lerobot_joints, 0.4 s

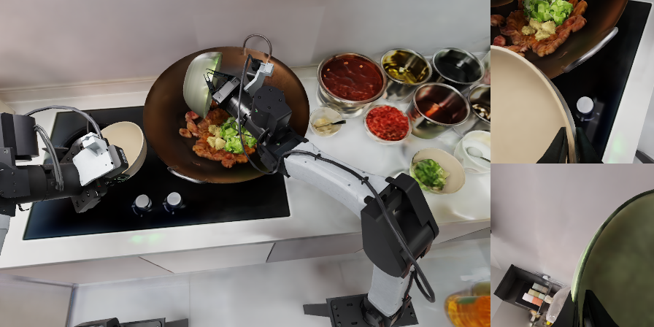R joints 33 114 86 36 -4 67, 508 32 319, 80 59 13, 33 -24 -91, 6. L joints 2 80 89 -74 35 66, 301 224 280, 38 -56 -74, -91 -36 -19, 7. Camera 45 3 783, 45 -5 -89, -11 -99 0
{"right_j1.pos": 32.9, "right_j2.pos": 114.3, "right_j3.pos": 86.0, "right_j4.pos": 35.5, "right_j5.pos": -3.5, "right_j6.pos": 67.2, "right_grip.pos": 7, "left_j1.pos": 1.8, "left_j2.pos": 79.7, "left_j3.pos": 89.3, "left_j4.pos": -73.7, "left_j5.pos": 34.7, "left_j6.pos": 66.4, "left_grip.pos": 7}

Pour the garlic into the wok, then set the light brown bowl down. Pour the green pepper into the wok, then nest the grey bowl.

{"right_j1.pos": 32.8, "right_j2.pos": 114.4, "right_j3.pos": 85.8, "right_j4.pos": 39.4, "right_j5.pos": -0.3, "right_j6.pos": 68.2, "right_grip.pos": 0, "left_j1.pos": 1.8, "left_j2.pos": 79.7, "left_j3.pos": 89.3, "left_j4.pos": -73.7, "left_j5.pos": 34.7, "left_j6.pos": 66.2, "left_grip.pos": 0}
